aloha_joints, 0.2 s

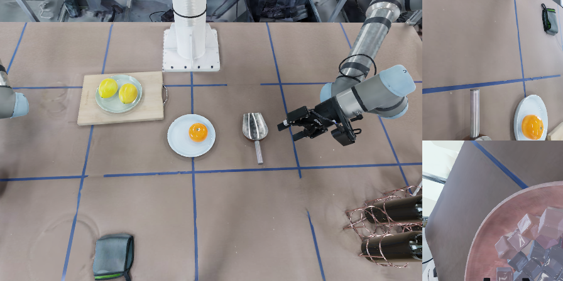R joints 59 -77 72 -65 80 175, 672 -767 83, 39 -62 -68, -52 45 -72, 38. L joints -55 -111 -77 -169 -140 -82, 543 291 179, 7 -67 -74, -8 -74 66, 87. Camera 853 4 825, -42 7 -91, 6 100 5
[-0.969, -1.945, -1.338, -2.950, -2.441, -1.434, 1.00, 1.036, -1.337, 1.250, -1.135, 1.395, 3.047, 0.43]

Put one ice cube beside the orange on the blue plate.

[-0.969, -1.945, -1.338, -2.950, -2.441, -1.434, 1.00, 1.043, -1.306, 1.162, -1.076, 1.397, 3.038, 0.43]
